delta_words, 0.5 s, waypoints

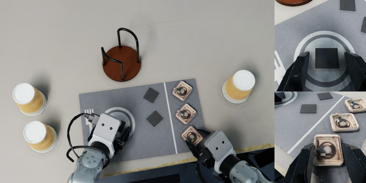R 142 917 179, -61 45 65, 73 0 69, 37. L -51 926 213, 34 62 71, 90 -1 -43, 51. Camera 938, 0 95 31, 100 0 0

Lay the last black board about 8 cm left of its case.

R left 1 down 1 near 2 tipaway 0 open 15 L left 1 down 3 near 1 tipaway 0 close 51
